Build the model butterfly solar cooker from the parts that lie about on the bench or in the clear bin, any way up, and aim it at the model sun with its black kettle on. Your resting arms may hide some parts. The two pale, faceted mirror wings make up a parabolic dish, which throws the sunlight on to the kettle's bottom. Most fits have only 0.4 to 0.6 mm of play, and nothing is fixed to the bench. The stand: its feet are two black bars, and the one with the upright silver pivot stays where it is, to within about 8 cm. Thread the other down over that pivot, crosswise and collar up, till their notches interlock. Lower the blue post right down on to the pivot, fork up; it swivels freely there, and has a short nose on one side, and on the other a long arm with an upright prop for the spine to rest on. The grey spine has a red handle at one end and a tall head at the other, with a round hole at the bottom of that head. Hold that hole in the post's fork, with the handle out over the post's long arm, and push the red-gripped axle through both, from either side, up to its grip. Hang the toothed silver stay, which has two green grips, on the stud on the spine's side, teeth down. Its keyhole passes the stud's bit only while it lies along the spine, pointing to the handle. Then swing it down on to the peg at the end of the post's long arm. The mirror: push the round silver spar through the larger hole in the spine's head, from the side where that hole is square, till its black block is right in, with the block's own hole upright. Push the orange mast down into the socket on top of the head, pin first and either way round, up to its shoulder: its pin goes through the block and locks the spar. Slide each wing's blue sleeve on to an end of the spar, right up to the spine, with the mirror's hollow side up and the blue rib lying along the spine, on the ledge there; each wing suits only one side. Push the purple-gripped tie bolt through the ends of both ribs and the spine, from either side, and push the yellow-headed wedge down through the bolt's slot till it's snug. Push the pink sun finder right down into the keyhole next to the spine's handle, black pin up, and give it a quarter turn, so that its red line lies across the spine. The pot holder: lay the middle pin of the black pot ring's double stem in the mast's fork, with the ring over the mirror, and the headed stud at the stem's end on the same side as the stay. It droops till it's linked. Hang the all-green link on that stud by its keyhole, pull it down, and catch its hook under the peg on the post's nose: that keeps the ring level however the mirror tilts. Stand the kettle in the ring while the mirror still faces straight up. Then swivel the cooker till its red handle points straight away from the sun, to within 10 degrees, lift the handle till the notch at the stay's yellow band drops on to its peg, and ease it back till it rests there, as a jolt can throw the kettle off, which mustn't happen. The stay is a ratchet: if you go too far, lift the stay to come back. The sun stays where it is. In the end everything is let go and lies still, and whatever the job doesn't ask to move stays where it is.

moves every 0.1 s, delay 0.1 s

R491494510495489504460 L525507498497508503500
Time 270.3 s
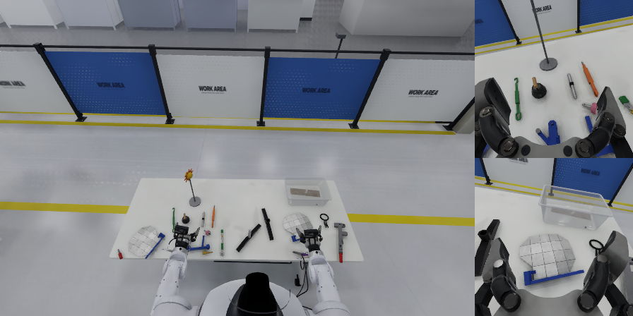C545 R601784398498506600599484503120e602770257 L435787403510508599598515489119e422768263

R482488520490477507460 L549514497494517505500
R476487523487477506460 L562515497494520506500
R468496521484480506460 L560514497496518506500
R453509518479484504470 L561515497496518505500
